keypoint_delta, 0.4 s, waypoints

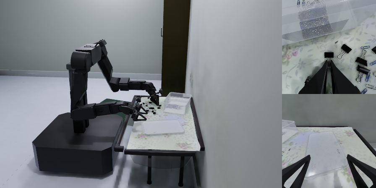R 31 723 1545, 92 37 -10, -10 -1 -99, 99. L 143 814 1978, 43 85 -30, -57 0 -82, 8. Camera 828, 0 34 94, 100 0 0

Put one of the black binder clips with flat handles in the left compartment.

R499503500 L500500500503500504497500496
